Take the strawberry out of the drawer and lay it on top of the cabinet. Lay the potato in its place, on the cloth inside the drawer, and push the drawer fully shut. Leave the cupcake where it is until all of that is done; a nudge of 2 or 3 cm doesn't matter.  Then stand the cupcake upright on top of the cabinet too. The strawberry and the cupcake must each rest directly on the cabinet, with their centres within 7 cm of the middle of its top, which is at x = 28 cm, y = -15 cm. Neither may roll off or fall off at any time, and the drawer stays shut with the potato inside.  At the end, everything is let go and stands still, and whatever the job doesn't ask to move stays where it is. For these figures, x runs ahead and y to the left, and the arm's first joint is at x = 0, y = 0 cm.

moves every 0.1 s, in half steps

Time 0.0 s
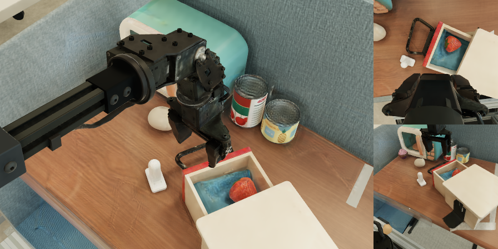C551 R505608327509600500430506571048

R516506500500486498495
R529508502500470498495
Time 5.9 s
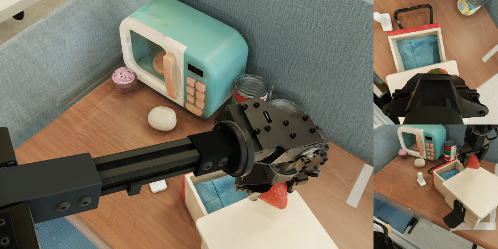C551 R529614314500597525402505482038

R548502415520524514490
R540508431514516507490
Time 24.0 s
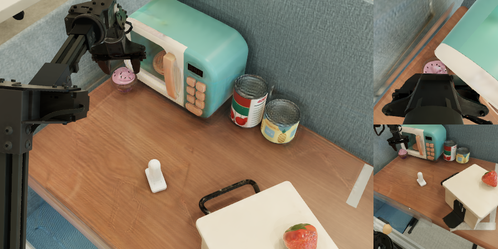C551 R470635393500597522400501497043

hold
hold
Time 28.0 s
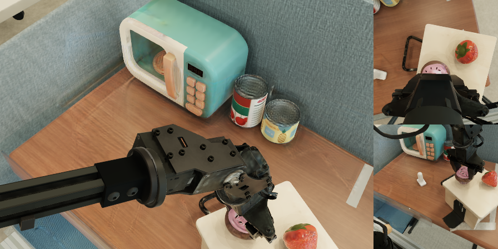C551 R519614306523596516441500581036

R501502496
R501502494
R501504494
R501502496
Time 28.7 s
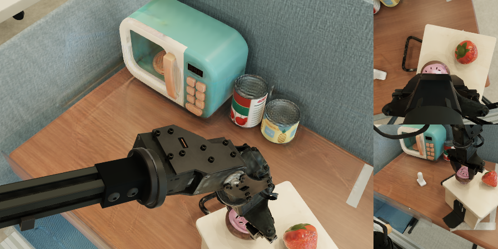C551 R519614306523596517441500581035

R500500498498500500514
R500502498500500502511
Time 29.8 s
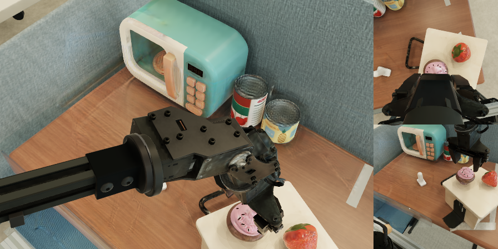C551 R519607305522596516440500580047

R500452500
R500470498
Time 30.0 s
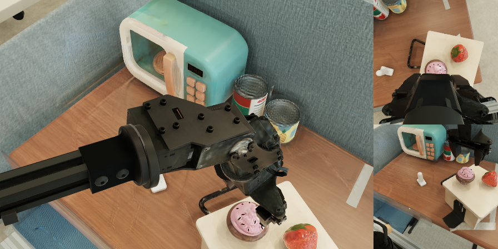C551 R519602306522596517440500580047

R500478498
R500486498
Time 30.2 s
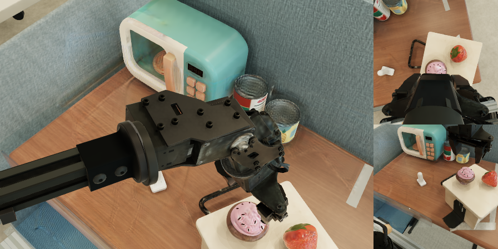C551 R519601306523596517440500580047

R500490498
R500492498
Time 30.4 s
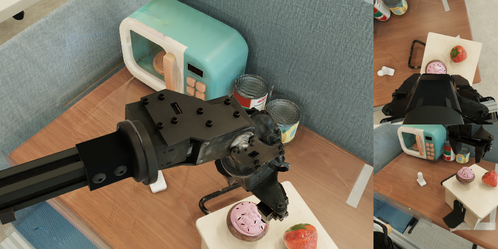C551 R519601306523596517440500580047

R500494498
R500494498
R500494498
R500494498
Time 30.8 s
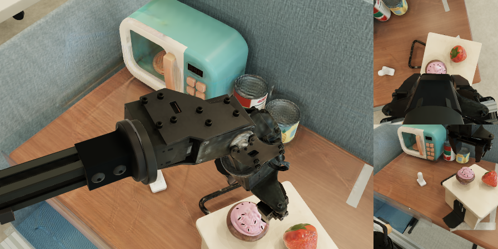C551 R519600306523596517440500580047

hold
hold
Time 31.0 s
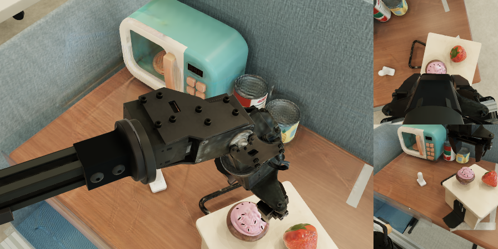C551 R519600306523596517440500580047

hold
hold
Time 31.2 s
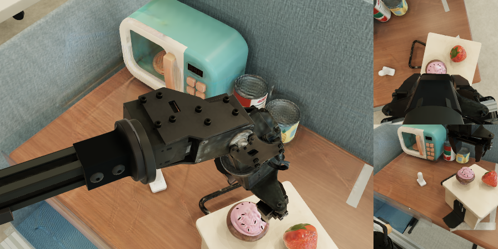C551 R519600306523596517440500580047

hold
hold
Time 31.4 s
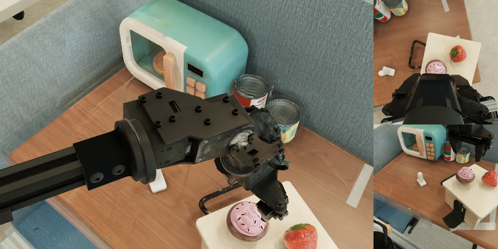C551 R519600306523596517440500580047

hold
hold
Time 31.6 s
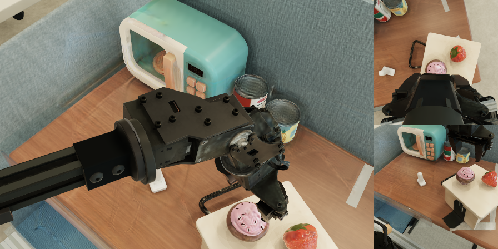C551 R519600306523596517440500580047

hold
hold
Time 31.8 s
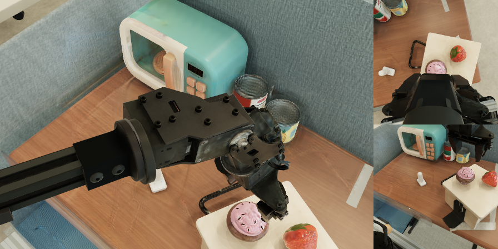C551 R519600306523596517440500580047

hold
hold
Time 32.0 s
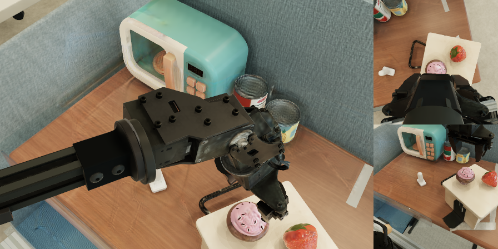C551 R519600306523596517440500580047

hold
hold
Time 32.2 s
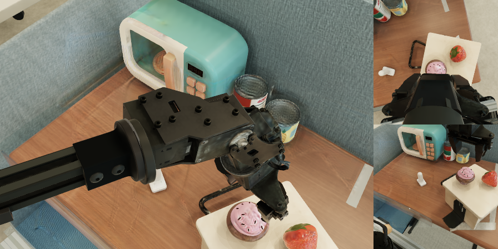C551 R519600306523596517440500580047

done
